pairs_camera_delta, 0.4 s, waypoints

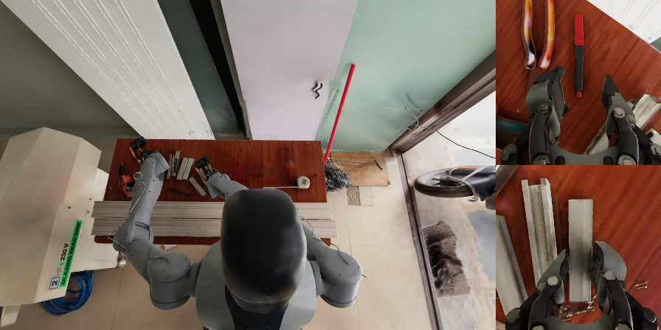R -190 53 1279, -27 -15 95, 86 -49 16, 26. L -502 -58 1264, -39 -27 88, 81 -55 19, 41. Camera 1237, -2 -35 -94

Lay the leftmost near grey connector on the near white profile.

R: position x=+8 y=+0 z=-40 rotation rx=-0.6 ry=-0.1 rz=+0.4 grip=-26 | L: position x=+73 y=+48 z=-13 rotation rx=-2.5 ry=+1.4 rz=-1.9 grip=+2
